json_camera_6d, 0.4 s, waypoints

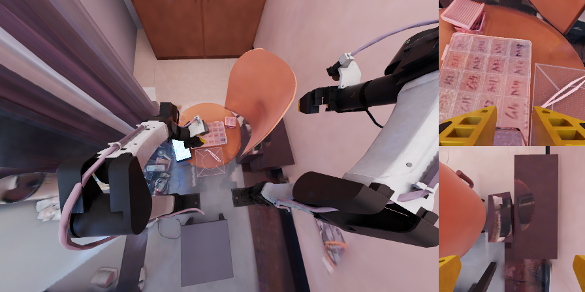R 317 -135 399, -11 -16 98, 99 -10 10, 94. L -80 -39 582, 66 9 75, 26 90 -34, 29. Camera 631, 6 -31 -95
{"right": {"position": [0.317, -0.135, 0.399], "rotation": [-0.079, -0.983, -0.166, 0.990, -0.096, 0.100], "gripper": 0.094}, "left": {"position": [-0.080, -0.039, 0.582], "rotation": [0.704, -0.420, -0.573, 0.262, 0.903, -0.341], "gripper": 0.029}}

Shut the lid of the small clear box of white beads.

{"right": {"position": [0.317, -0.135, 0.399], "rotation": [-0.079, -0.983, -0.167, 0.990, -0.097, 0.100], "gripper": 0.094}, "left": {"position": [-0.087, -0.043, 0.590], "rotation": [0.822, -0.382, -0.421, 0.276, 0.916, -0.292], "gripper": 0.015}}
